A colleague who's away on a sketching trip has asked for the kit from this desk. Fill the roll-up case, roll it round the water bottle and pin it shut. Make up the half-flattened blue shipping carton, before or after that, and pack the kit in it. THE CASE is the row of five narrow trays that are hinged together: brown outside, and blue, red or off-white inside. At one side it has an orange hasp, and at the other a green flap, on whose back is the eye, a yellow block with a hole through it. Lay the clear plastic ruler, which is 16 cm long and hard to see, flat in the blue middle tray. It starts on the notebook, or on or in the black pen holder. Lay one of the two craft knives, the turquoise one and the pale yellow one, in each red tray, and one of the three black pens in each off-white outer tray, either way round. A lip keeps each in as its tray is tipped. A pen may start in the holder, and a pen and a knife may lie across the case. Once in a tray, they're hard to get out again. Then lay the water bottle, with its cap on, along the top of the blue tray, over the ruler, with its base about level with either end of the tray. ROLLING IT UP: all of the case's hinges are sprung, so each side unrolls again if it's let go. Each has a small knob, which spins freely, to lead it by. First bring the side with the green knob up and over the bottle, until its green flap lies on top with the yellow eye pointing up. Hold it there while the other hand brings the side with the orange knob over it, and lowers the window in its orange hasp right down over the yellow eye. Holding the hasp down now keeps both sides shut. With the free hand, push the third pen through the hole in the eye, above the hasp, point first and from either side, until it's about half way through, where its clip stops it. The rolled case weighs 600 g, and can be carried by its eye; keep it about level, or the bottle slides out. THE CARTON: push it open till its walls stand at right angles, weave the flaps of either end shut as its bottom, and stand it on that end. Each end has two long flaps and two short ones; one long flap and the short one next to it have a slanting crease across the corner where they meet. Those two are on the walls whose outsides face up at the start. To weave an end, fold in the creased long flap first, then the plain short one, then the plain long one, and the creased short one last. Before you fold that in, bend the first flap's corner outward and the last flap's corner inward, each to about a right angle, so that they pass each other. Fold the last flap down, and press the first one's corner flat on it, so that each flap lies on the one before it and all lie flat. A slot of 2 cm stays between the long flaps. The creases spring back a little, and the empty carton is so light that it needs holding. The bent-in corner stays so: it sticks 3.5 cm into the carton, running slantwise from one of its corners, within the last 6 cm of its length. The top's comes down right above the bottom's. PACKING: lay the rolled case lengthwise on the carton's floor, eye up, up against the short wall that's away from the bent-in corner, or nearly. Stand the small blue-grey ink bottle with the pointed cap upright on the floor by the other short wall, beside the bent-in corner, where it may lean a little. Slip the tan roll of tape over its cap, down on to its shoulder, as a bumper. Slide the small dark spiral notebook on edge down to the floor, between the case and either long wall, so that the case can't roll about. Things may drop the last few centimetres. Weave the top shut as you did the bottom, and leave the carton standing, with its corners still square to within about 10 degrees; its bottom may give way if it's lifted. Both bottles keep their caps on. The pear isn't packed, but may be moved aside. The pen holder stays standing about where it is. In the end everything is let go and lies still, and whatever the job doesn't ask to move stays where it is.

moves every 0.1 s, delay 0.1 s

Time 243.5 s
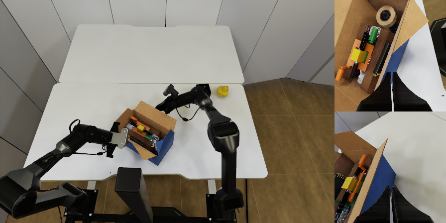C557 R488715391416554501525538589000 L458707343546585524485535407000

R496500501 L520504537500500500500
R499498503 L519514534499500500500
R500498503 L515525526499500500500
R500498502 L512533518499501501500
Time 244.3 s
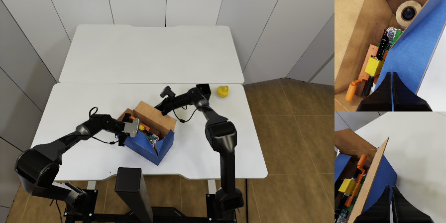C557 R486716391416554500525538589000 L466715357546586523484533407000

R499498502 L484472514499497500500
R499498502 L481464517500497499500
R500498502 L480461517501497499500
R500498502 L481460516502497499500
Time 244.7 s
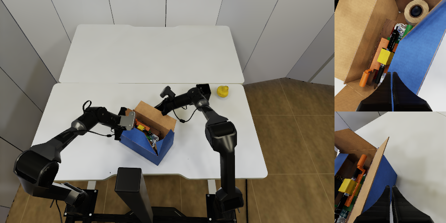C557 R486716391416554500525538589000 L462707361545586523487532406000

R500498502 L479462517502497499500
R499498502 L477464518501496500500
R500498502 L476466518501496500500
R500498502 L472477520
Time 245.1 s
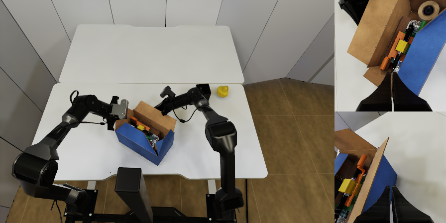C557 R486716391416554500525538589000 L455695368545585527492535407000

R500498502 L468490523500497500500
R499498502 L466497525
R500498502 L478511518499498499500
R500498502 L489524511499498499500
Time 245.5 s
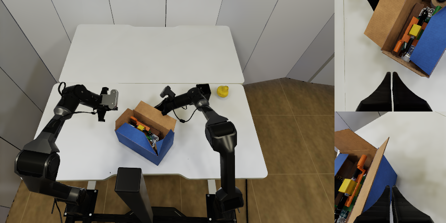C557 R486716391416554500525538589000 L444692376543585530496535406000

R500498502 L503534502
R500498502 L511539498500498499500
L512529498
L509515500
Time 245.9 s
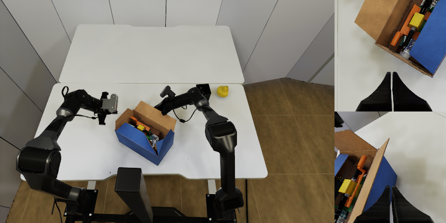C557 R486716391416554501525538589000 L444702376542586529497533406000

L505504502
L512501496
L522502489499501498500
L527505484
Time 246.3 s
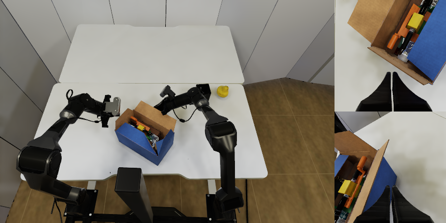C557 R485716391416554501525537589000 L447705375543586529497533406000

L527506483
L525512484500499500500
L523518485
L517524488499500501500
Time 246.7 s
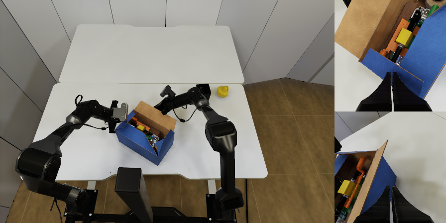C557 R486716391416553501525537589000 L455708369543586528497533406000

L512528490499500502500
L506520493
L504514495
L503495498
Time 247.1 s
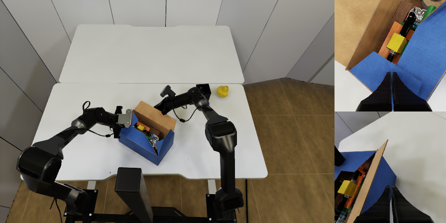C557 R486716391416553501525537589000 L458714367542585530497534406000

L504479501
L504477502
L496472495
L489468489
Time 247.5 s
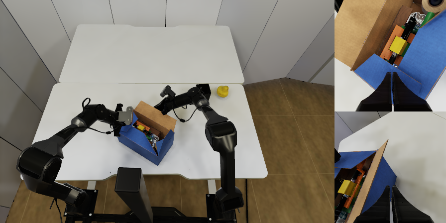C557 R486716391415553501525537589000 L458709367542587528497532405000

L484462485
L478467482499493498509
L474475479498486496509
L472485477498481494516
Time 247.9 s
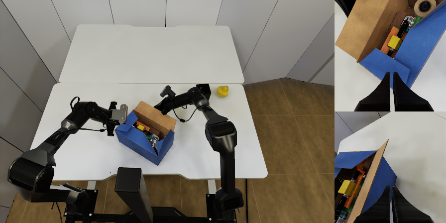C557 R486715391415553501525537589000 L453699362542586529500532405004

L471493474497478494512
L470496474496477494516
L470496475496477493511
L470496475496477493516
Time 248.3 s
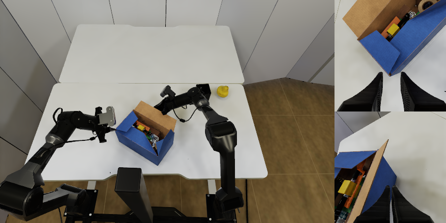C557 R486715391415553501525537589000 L443696354539584536524529407026

L471496474496477493511
L474496475497478493506
L477496478497481494500
L481497482497484494500
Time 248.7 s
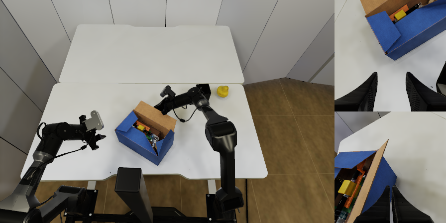C557 R486715391415553501525537589000 L433694347535583543548524416039

L489498488498490496500
L493498490498492496500
L493498491498492496500
L493498491498492496500
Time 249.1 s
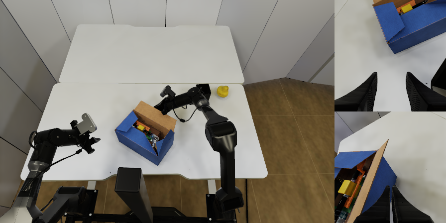C557 R486715391415553501525537589000 L428694343532583546559521422039

L494499492499493497500
L495499493499494497500
L495499493499494497500
L495498493499494497500
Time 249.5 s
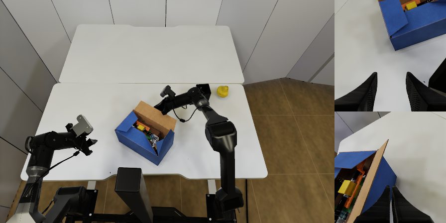C557 R486715391415553501525537589000 L425693341530583548565519427039

L496498494499495497500
L499499496499497498500
L501499498
L502500499
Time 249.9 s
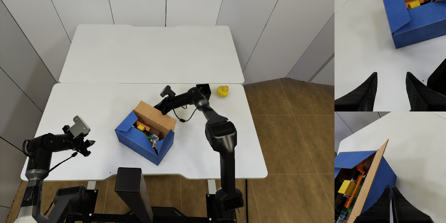C557 R486715391415553501525537589000 L424693339529583549569517430039

L501500499
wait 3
L501499499
L501499499
hold
hold
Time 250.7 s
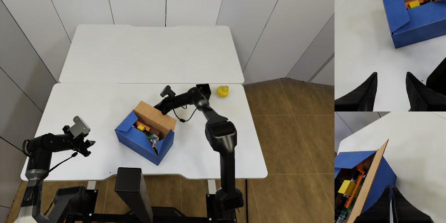C557 R486715391415553501525537589000 L424693339529583548569517430039

hold
R500501500
R499502500
R495492493
R491482486499499501500
R487475479499498502500
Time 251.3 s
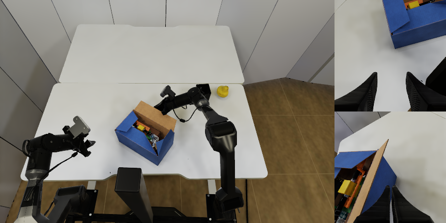C557 R485715391415553501524537589000 L424693339529583548569516430039

R484470474498497502500
R483476468498497501500
R482482464498497499500
R482494463
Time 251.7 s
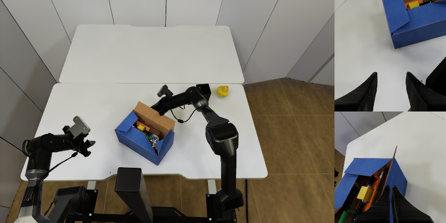C557 R481708384415552498522539589000 L424693339529583548569516430039

R482503464499500497500
R483515468
R484523470501501497500
R488530477502501497500
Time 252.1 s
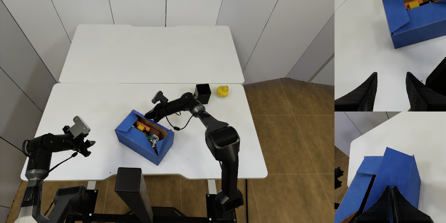C557 R476709375416554499524539589000 L424693339529583548569516430039

R492535482502501497500
R495526487
R496519489500499497500
R497515490499498496500
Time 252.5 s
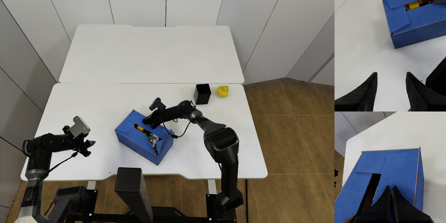C557 R474714372416554503526536589000 L424693339529583548569516430039

R499515490498498496500
R511501483497500493500
R523486476496502491500
R533474472495504489500
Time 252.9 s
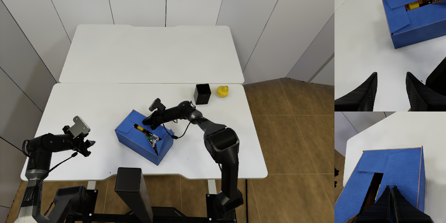C557 R475714370417555502527537589000 L424693339529583548569516430039

R536464473497505489500
R538459475497506491500
R539460476496506491500
R540472476496505490500
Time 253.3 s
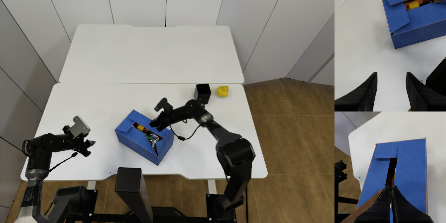C557 R485701362423563504535537586000 L424693339529583548569516430039

R541484475496505490500
R537493478497504491500
R537498478497504491500
R538499478497505491500
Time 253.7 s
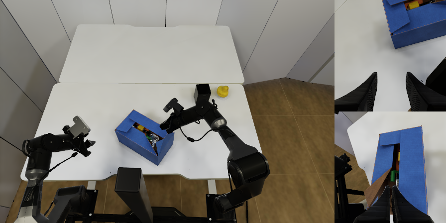C557 R497694354429570504542537583000 L424693339529583548569516430039

R537500479497505491500
R528510482497504491500
R519518485498504492500
R512519489498503494500
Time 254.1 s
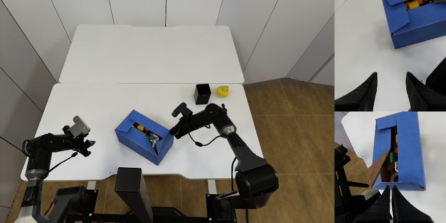C557 R507695347435576504548537580000 L424693339529583548569516430039

R504517495500502496500
R498514500501502497500
R496513502502502498500
R496513502501502498500
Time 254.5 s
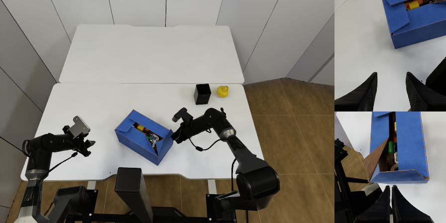C557 R508700345438578503550537578000 L424693339529583548569516430039

R497513502501502498500
R497513502
R497513502
R496513502500501498500
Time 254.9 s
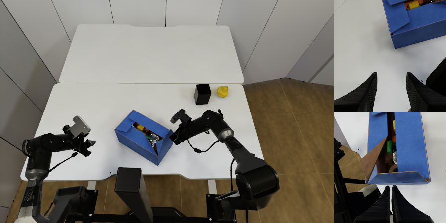C557 R507702345439579504551536578000 L424693339529583548569516430039

R497510502
R498507501
R500506501
R500505501
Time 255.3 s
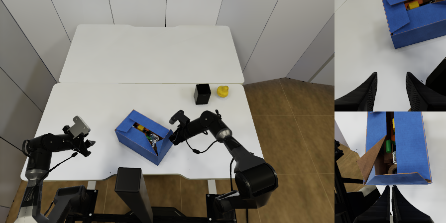C557 R506704345439579504551536578000 L424693339529583548569516430039

R500505501
R500505501
R500505501
R500505501
R500504501
R500502501
hold
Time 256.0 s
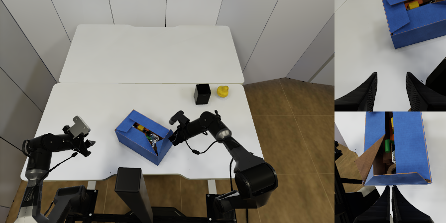C557 R506705345440580505552535578000 L424693339529583548569516430039

hold
hold
R500500500500503492500
R500500500501506485500
R501499501501508480500
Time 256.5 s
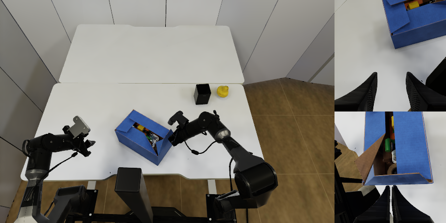C557 R506706345443582504554533577000 L424693339529583548569516430039

R502498504502509479500
R503498504502507486500
R503499501500504492500
R495500505500501497500
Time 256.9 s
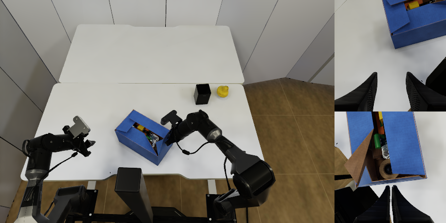C557 R506706345461591510565520573000 L424693339529583548569516430039

R484500511
R478503515
R477507516
R480513515
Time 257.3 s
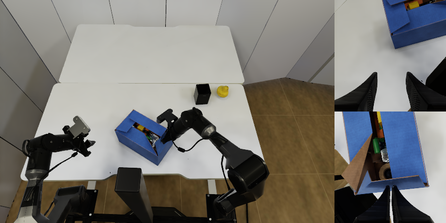C557 R502707348463592508566520573000 L424693339529583548569516430039

R482517514501501500500
R487521511500500499500
R491525508500500498500
R495517506
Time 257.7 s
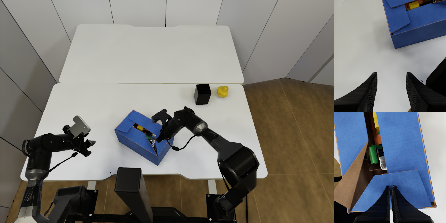C557 R497714351464593507566520572000 L424693339529583548569516430039

R497509504
R500507502
R501507501
R492489492503501496500
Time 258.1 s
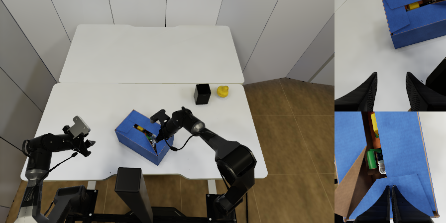C557 R496715352464593508566519573000 L424693339529583548569516430039

R483470483507502494500
R477454476510503492500
R477442475513504492500
R478453473513504492500
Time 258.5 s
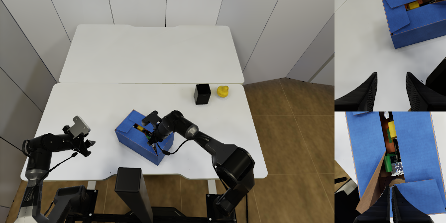C557 R489708347471595515567509574000 L424693339529583548569516430039

R478469472512505492500
R479482473510505493500
R486501479509505493500
R492518485509504492500
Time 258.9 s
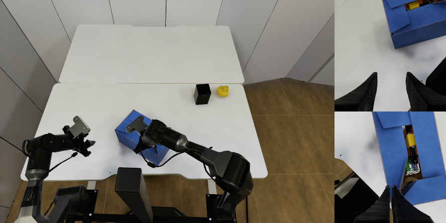C557 R480698337479594527569494572000 L424693339529583548569516430039

R504530498508504492500
R512536507507503494500
R512527511505502497500
R506513509504501499500
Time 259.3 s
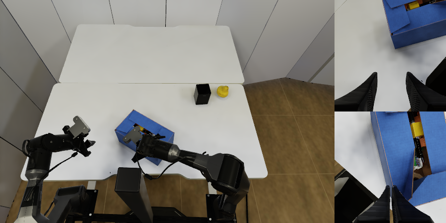C557 R481708335489593534570483570000 L424693339529583548569516430039

R502502507
R512496512502502499500
R522495517502502498500
R530498520
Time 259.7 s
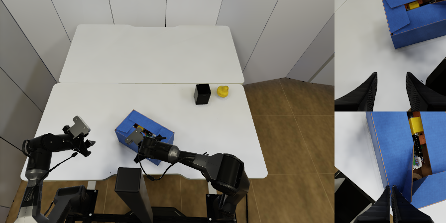C557 R483711337491593536570481569000 L424693339529583548569516430039

R532499521
R527508516500500499500
R524516511499500499500
R521523503496501496500
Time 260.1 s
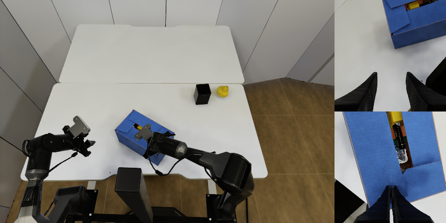C557 R491713341492593536570480568000 L424693339529583548569516430039

R524529498494503493500
R521523497495503493500
R520521498495503492500
R519520498495503492500
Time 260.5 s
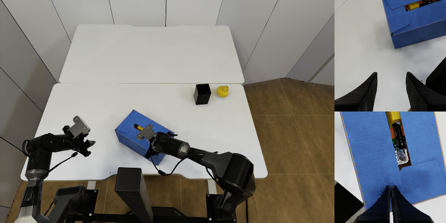C557 R492715342489593535570482569000 L424693339529583548569516430039

R519520498495503492500
R520520498495503492500
R520520498495503492500
R515507501496503492500
R512495503496503492500
R509485505495503491500
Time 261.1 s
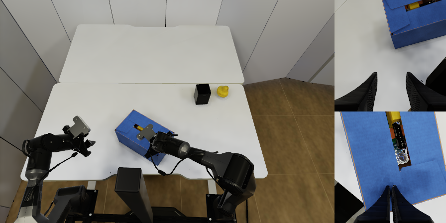C557 R492715342490593535570482569000 L424693339529583548569516430039

R504475507496502493500
R500459505501501500500
R501450503504501505500
R510453496506500510514
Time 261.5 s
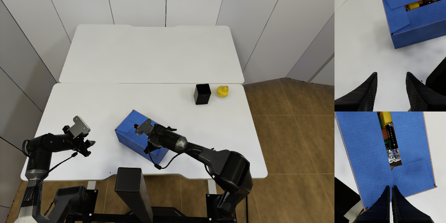C557 R493707344496595532571480568000 L424693339529583548569516430039

R517456490507498514510
R526471482506496516522
R529483479506495518516
R529490479505495518522
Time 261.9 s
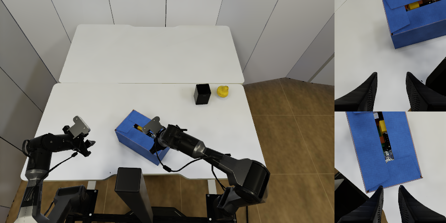C557 R498696339482591538571485569023 L424693339529583548569516430039

R525492482505496516514
R520492486505496514507
R512492492503498510500
R510492494503498508500
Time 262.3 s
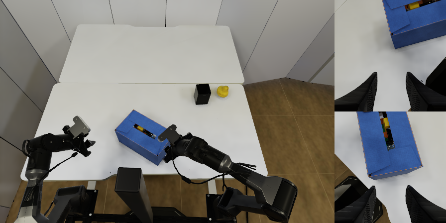C557 R506695333467585541570493571040 L424693339529583548569516430039

R510493494503498508500
R511494493503498508500
R509494494503498507500
R507493495502499506500
